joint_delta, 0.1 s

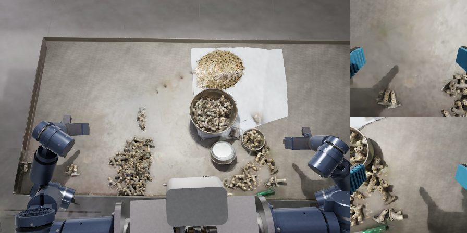R joints 120 -66 61 132 34 -128 -130, 309 -440 160, 29 -1 -96, -4 -100 0, 91. L joints -107 -76 115 -135 -16 127 -36, 398 430 161, 30 -1 -95, 1 -100 2, 92. Camera 21 34 1329, 33 0 -94, -4 -100 -1

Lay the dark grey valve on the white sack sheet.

R503493494500499498508460
